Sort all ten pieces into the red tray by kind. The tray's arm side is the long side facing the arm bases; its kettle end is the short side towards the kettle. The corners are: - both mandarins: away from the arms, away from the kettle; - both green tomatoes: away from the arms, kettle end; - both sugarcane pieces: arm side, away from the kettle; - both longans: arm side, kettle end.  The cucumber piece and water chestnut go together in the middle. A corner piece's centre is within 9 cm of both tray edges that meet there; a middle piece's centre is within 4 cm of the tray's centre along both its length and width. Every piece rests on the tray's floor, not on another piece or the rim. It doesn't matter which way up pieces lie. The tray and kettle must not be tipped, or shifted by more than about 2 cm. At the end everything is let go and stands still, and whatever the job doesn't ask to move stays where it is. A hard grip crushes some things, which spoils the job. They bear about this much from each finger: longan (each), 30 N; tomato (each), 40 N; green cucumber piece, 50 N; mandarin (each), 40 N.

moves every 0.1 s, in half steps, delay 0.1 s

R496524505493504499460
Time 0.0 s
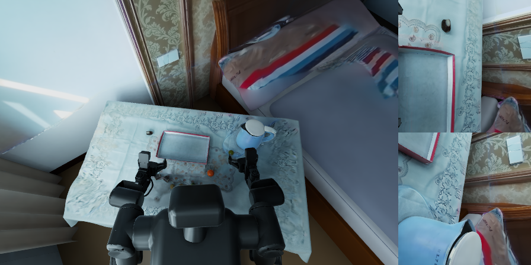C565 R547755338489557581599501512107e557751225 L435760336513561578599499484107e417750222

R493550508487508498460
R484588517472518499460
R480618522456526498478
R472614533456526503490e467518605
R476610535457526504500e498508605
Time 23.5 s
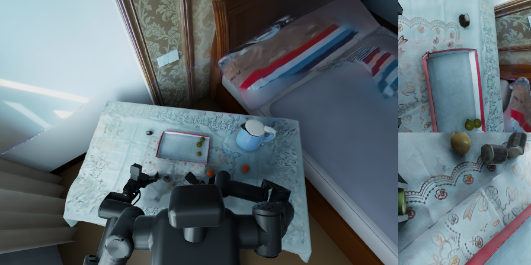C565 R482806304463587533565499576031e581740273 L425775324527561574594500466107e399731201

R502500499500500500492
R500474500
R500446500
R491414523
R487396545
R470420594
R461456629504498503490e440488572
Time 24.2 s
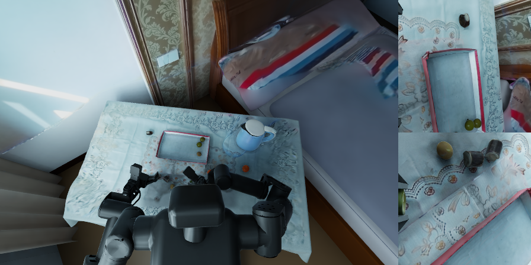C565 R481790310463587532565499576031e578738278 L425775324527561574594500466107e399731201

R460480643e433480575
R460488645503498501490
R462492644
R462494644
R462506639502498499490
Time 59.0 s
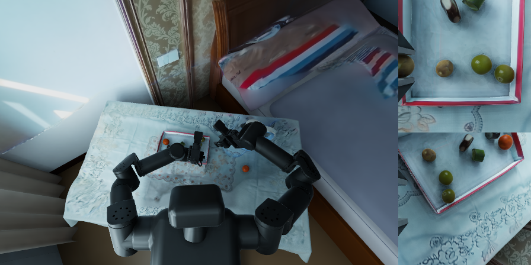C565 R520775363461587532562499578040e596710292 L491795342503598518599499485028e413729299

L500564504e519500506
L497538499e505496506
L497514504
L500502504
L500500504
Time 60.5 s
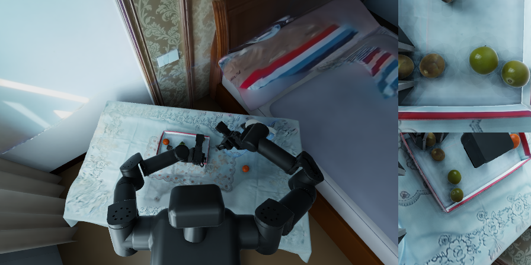C565 R526776359464588530562498578064e600708289 L492807344502598518599500485037e417730300

R600518419486500482500 L500472500
R601518416484500481500 L502446499
R600518414484500481500 L485416481505502497500
R602520415484500481500 L467398459510506497500e422470493
R592530421487500484500 L444418428513512495500e396470473
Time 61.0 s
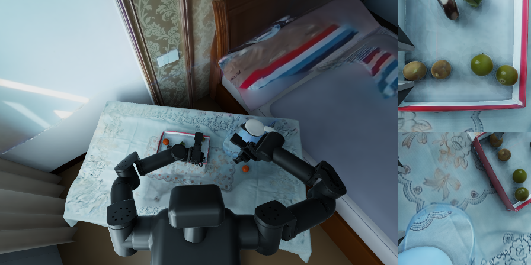C565 R552780339478596519562499578066e612700276 L489794341502598520599501484037e410728299

R587540430490500485500 L428442409518516495500
R553546450491500491500 L419462391518516495500
R523546475493500495500 L421468388518518495500
R504528491 L424470389513516495500
R499510498 L427472394512512496500
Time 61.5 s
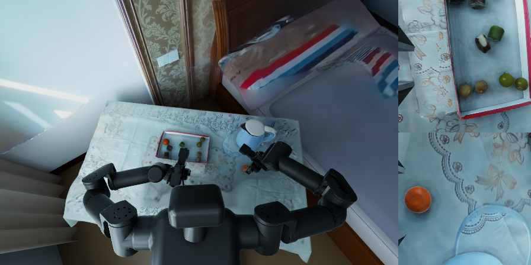C565 R566789327487599511562499578066e616696268 L470780318510593536596501471037e383720284

R500500500 L445480420507508496500
L462488441503506496500
L481494472
L494500488
hold
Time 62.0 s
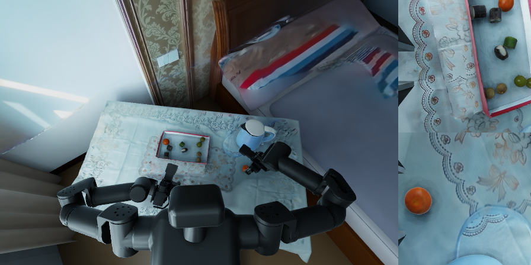C565 R566790327487599511562499578066e616697269 L460776304515590540594500466037e369711269

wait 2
R497522504
R495544507
R491564505
R491572505
R493560499
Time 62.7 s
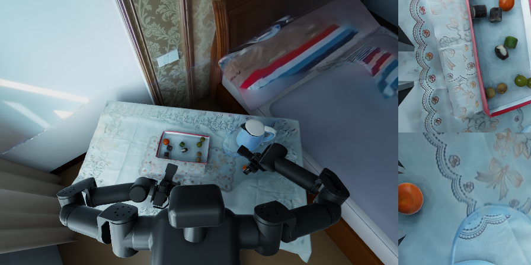C565 R565801329487598512562499579066e614701271 L460776304515590540594500466037e369711269

R495542498
R498524501
R498514501
R500508500
R500504500
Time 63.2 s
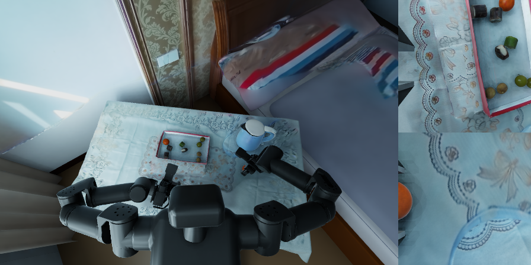C565 R564807329487599511562499579066e612705272 L460776303515590540594500466037e369711269

hold
hold
hold
R500502500500500500463
R498502501500500500463
R500500500500500500474
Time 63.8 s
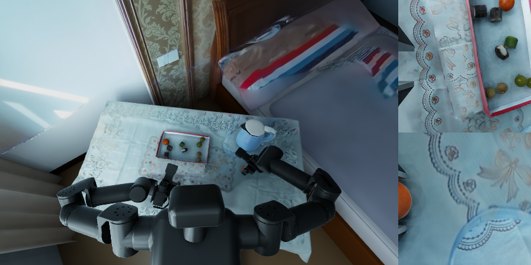C565 R564807329487599511562499579048e612705272 L460776303515590540594500466037e369711269

R499500498500500500490
R500500500500500500491
R500500500500500500491
R500500500500500500491
R500474500
R500450500
R487416505
R472396503
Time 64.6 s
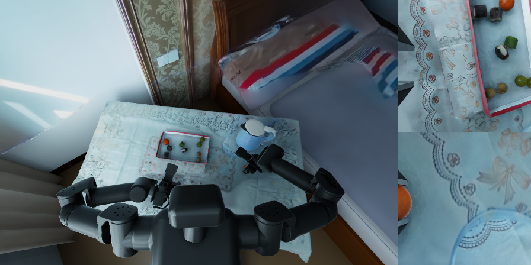C565 R563798327488599510562500578039e611704273 L460776303515590540594500466037e369711269

R429416499
R392446491
R364476481
R365492480
R373518476
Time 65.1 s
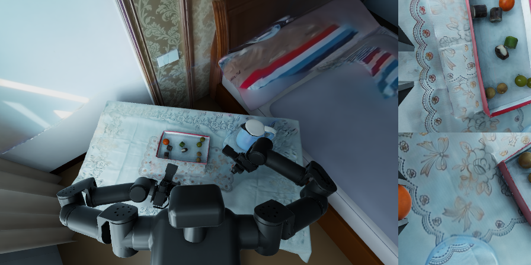C565 R537786323488599512562498578039e604710281 L460776303515590540594500466037e369711269

R381538479
R420570481
R457592486e467534506
R486580491e485516501
R498558492
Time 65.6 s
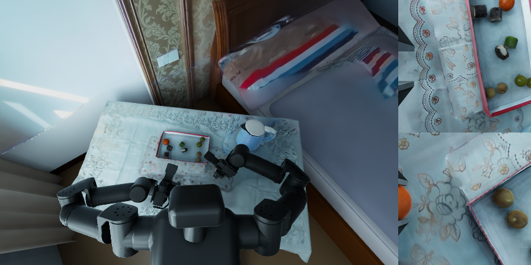C565 R520801321487598511562499578039e592722287 L460776303515590540594500466037e369711269

R501530502
R498516496
R498506501
hold
hold
